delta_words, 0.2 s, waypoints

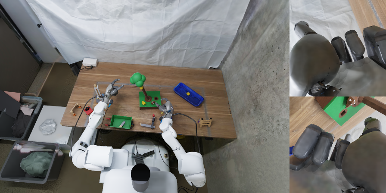R 137 1146 636, -58 55 60, -78 -16 -61, 48, tips -34 -138 236, -31 -196 238, -7 -141 131, 15 -145 126, 32 -145 125. L -173 1099 778, 92 -4 38, -33 42 84, 95, tips -60 109 237, -62 219 236, -17 134 146, 1 139 144, 16 149 121. Camera 1299, 2 86 51, 100 -2 0

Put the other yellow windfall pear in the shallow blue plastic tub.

R left 36 down 17 away 5 tipnear 3 ccw 1 tipright 3 open 3t500500500i500500500 L right 0
